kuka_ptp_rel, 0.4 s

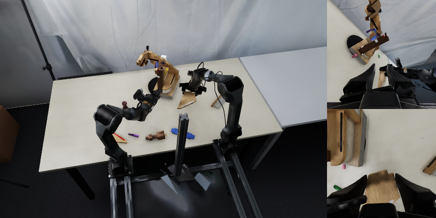R joints 17 103 -65 6 43 30, 359 -173 104, 26 11 -96, -27 -94 -18, 72. L joints -45 86 -29 -14 -40 -54, 311 38 201, 80 -57 -22, -13 -51 85, 28. Camera -560 166 1146, 62 -12 -78, -18 -98 0

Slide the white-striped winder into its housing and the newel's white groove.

R: PTP_REL {A1 2.86, A2 2.64, A3 -7.96, A4 7.10, A5 1.48, A6 -15.33}
R: GRIP(59.7)
L: PTP_REL {A1 -2.62, A2 9.09, A3 -2.76, A4 -0.64, A5 -8.70, A6 -7.52}
L: GRIP(28.0)
